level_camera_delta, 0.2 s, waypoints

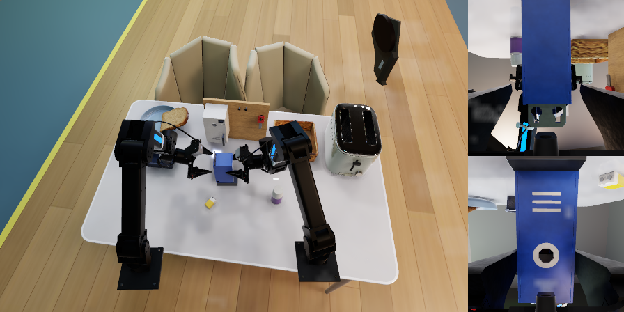R -47 983 573, -96 26 1, -1 0 -100, 62. L -123 951 573, 91 41 0, 0 -1 100, 83. Camera 1101, -2 84 53, 100 3 0

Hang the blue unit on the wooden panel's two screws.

R503479503498508500459 L500500500500500500501
